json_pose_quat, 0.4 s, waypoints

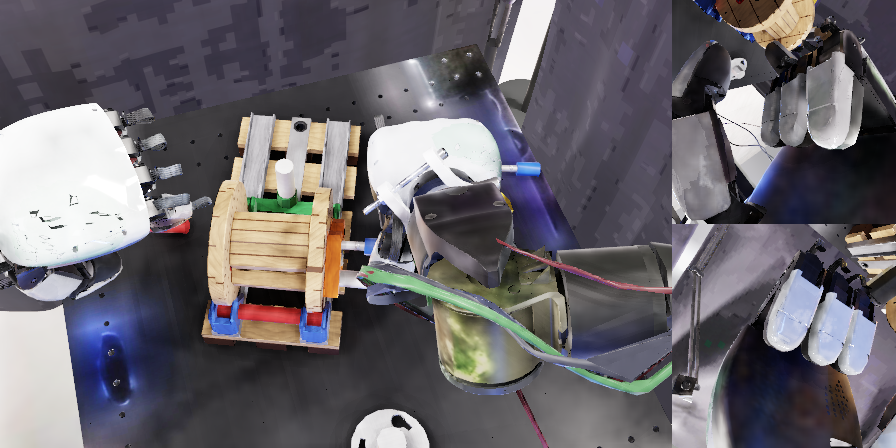R 451 -55 114, 17 47 -87, -93 37 2, 24, tips 33 95 71, 33 45 76, 25 75 6, 39 75 -6, 52 74 -22. L 480 137 177, -6 -30 -95, 28 -92 28, 29, tips 23 -95 69, 22 -39 72, 23 -72 9, 39 -70 -3, 56 -67 -12. Camera 171 74 698, 47 -14 -87, -29 -96 0
{"right": {"position": [0.451, -0.055, 0.114], "rotation": [0.209, -0.539, 0.802, 0.151], "gripper": 0.024, "thumb": [0.033, 0.095, 0.071], "index": [0.033, 0.045, 0.076], "middle": [0.025, 0.075, 0.006], "ring": [0.039, 0.075, -0.006], "little": [0.052, 0.074, -0.022]}, "left": {"position": [0.480, 0.137, 0.177], "rotation": [0.148, 0.978, 0.136, -0.049], "gripper": 0.029, "thumb": [0.023, -0.095, 0.069], "index": [0.022, -0.039, 0.072], "middle": [0.023, -0.072, 0.009], "ring": [0.039, -0.070, -0.003], "little": [0.056, -0.067, -0.012]}}

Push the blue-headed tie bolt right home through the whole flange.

{"right": {"gripper": 0.030, "thumb": [0.033, 0.094, 0.071], "index": [0.033, 0.046, 0.076]}, "left": {"position": [0.494, 0.084, 0.165], "rotation": [0.057, 0.994, -0.092, 0.027], "gripper": 0.026, "thumb": [0.023, -0.096, 0.069]}}
